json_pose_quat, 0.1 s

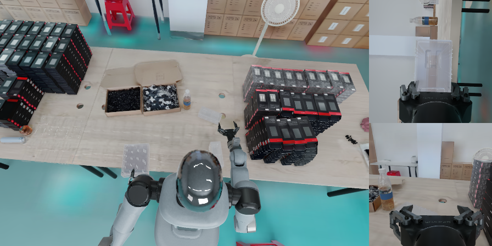R 545 -216 195, 96 16 -25, 16 -99 1, 102. L 191 396 38, 100 0 0, 0 0 -100, 71. Camera -124 40 1395, 47 3 -88, 8 -100 1
{"right": {"position": [0.545, -0.216, 0.195], "rotation": [0.046, -0.788, -0.067, -0.611], "gripper": 0.102}, "left": {"position": [0.191, 0.396, 0.038], "rotation": [0.499, -0.500, 0.500, -0.501], "gripper": 0.071}}

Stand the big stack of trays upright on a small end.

{"left": {"position": [0.190, 0.395, 0.041], "gripper": 0.030}}
